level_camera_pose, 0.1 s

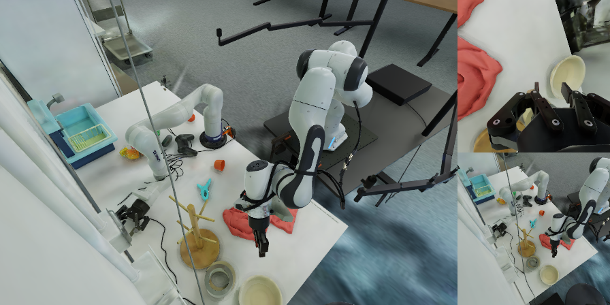R 116 929 330, 8 89 -46, 16 -46 -87, 46. Camera 1049, 0 76 65, 100 0 0
R529732333508589454516454413046

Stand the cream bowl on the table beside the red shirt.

R526735327507587451512451414039
